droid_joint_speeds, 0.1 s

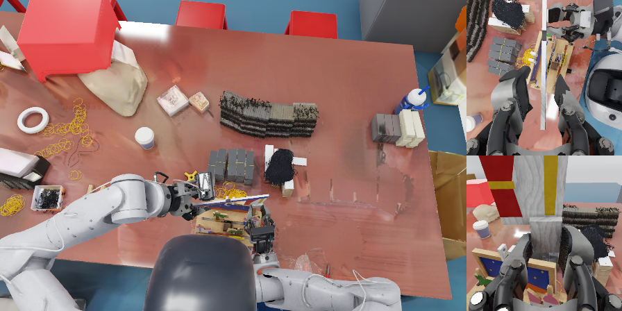R joints -32 -43 -19 -112 5 54 -69, 428 -111 274, 96 22 17, 23 -97 -4, 32. L joints 15 -39 -38 -123 7 -13 -68, 377 40 435, 27 -64 -72, -96 -24 -15, 27. Camera 58 -50 1396, 44 2 -90, 8 -100 1

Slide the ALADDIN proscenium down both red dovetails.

[-0.01, 0.00, 0.01, 0.00, -0.01, 0.01, 0.01, 1.00, -0.09, -0.13, 0.05, 0.09, 0.00, -0.06, -0.10, 0.78]
